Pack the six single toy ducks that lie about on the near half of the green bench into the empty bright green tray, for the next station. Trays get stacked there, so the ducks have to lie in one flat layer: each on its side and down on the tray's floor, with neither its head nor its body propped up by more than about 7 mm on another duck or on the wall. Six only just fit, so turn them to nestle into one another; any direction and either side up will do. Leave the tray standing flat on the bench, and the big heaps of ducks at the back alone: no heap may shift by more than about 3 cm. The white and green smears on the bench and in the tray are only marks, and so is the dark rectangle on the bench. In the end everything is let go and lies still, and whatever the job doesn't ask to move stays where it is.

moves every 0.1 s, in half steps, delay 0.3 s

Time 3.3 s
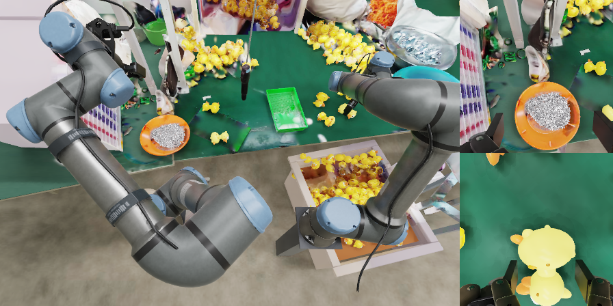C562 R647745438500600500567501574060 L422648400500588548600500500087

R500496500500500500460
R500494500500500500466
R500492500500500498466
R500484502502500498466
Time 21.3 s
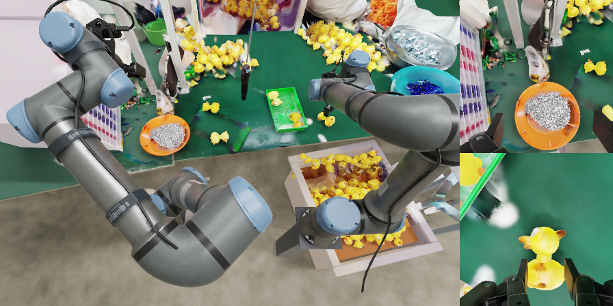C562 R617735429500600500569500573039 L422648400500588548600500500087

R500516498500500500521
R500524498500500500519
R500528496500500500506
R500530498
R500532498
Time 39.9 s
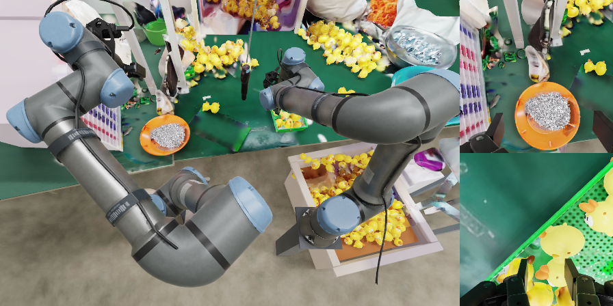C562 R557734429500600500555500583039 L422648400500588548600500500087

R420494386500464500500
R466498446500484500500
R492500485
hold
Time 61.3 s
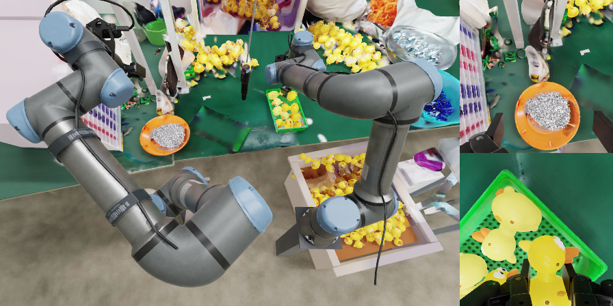C562 R574739461500600500562500578034 L422648400500588548600500500087

R500518500
R500512500
R500508498
R500506498
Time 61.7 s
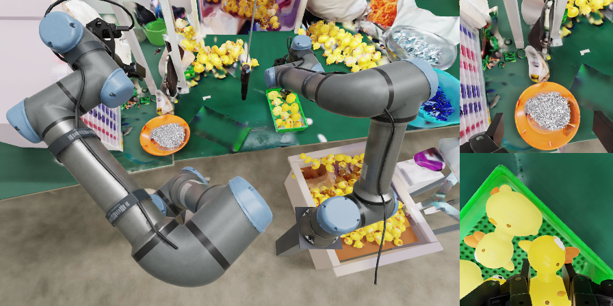C562 R574743461500600500562500578034 L422648400500588548600500500087

R500506498
R500504500500500500514
R500504500500500500506
R500496500500500500506
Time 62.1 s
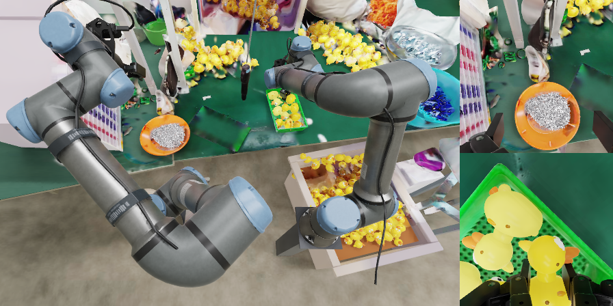C562 R574744461500600500562500578034 L422648400500588548600500500087

R500488500
R500478500
R500470500
R500468500
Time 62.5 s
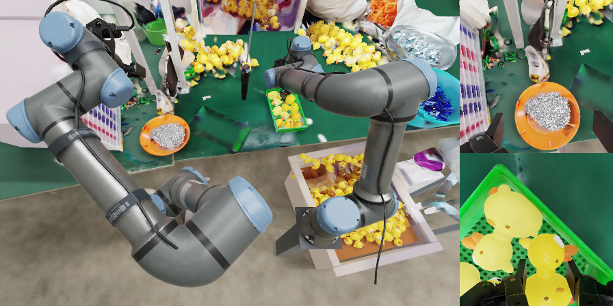C562 R574744460500600500562500578041 L422648400500588548600500500087

R500470500
R500470502
R500470502
R500480502
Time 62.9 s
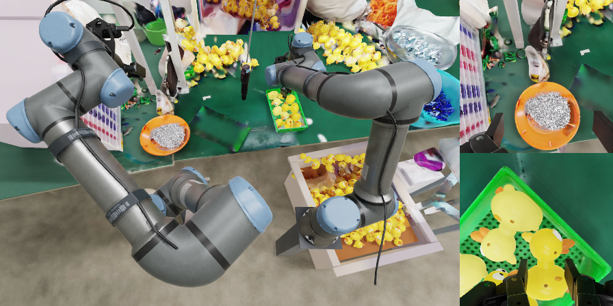C562 R574739460500600500562500578039 L422648400500588548600500500087

R500492502
hold
hold
hold
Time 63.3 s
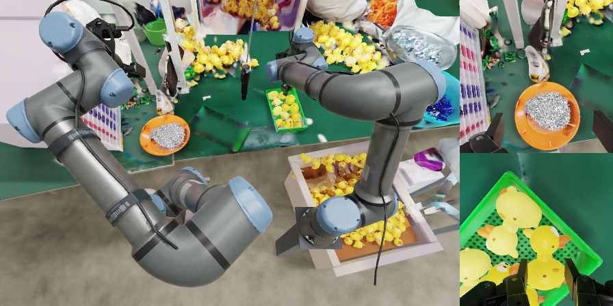C562 R574735460500600500562500578039 L422648400500588548600500500087

hold
R513466489
R538394464
R563328437
R559338436
R532412461
R507474489
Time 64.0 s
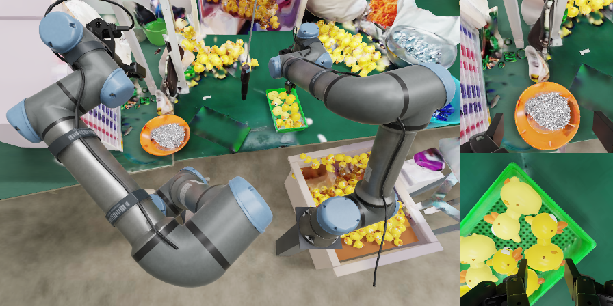C562 R578724457500600499562500578039 L422648400500588548600500500087

hold
hold
hold
hold
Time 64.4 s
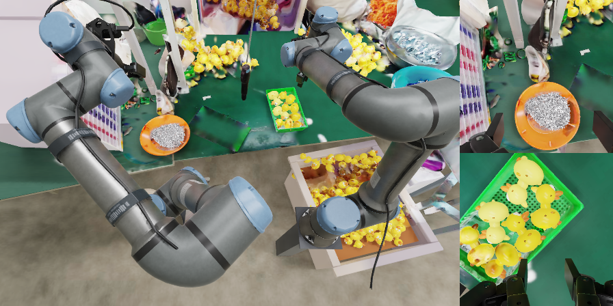C562 R584709450500600500562500578039 L422648400500588548600500500087

hold
hold
hold
hold
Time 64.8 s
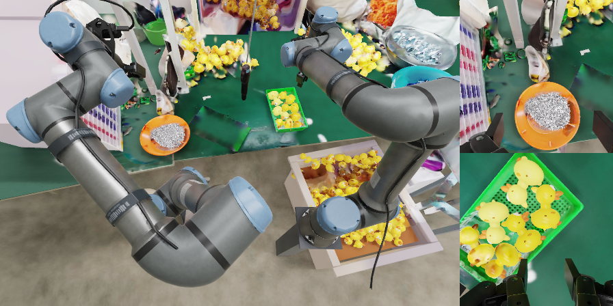C562 R583709450500600500562500578039 L422648400500588548600500500087

hold
hold
hold
hold
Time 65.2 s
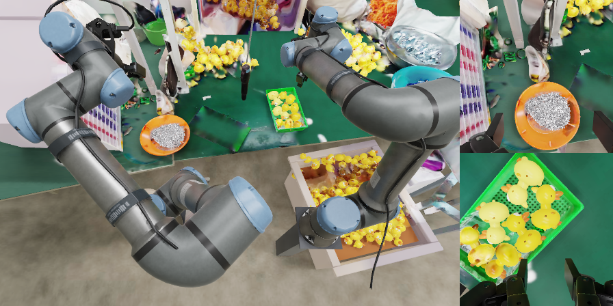C562 R583709450500600500562500578039 L422648400500588548600500500087

hold
hold
hold
hold
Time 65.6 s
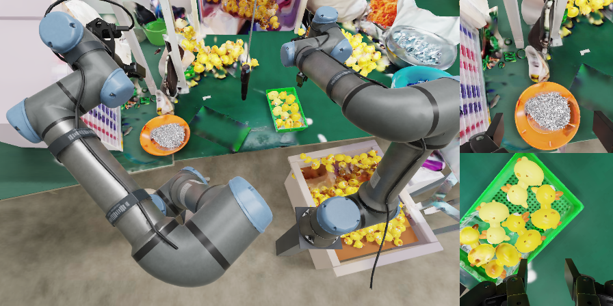C562 R583709450500600500562500578039 L422648400500588548600500500087

done
